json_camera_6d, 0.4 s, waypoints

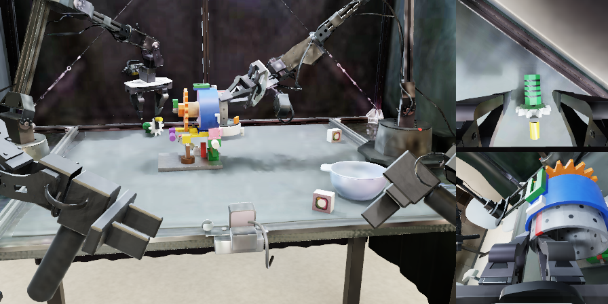R -6 -131 1078, -77 47 -43, -18 49 85, 3. L -251 -121 1400, -11 89 44, 74 -23 64, 52. Camera 369, 0 -95 -30
{"right": {"position": [-0.006, -0.131, 1.078], "rotation": [-0.617, -0.732, 0.289, -0.181, 0.489, 0.853], "gripper": 0.003}, "left": {"position": [-0.251, -0.121, 1.400], "rotation": [-0.668, -0.395, 0.630, 0.736, -0.227, 0.638], "gripper": 0.052}}

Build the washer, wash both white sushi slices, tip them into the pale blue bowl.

{"right": {"position": [-0.005, -0.131, 1.078], "rotation": [-0.618, -0.732, 0.288, -0.181, 0.489, 0.853], "gripper": 0.000}, "left": {"position": [-0.253, -0.123, 1.405], "rotation": [-0.691, -0.394, 0.605, 0.713, -0.236, 0.660], "gripper": 0.052}}
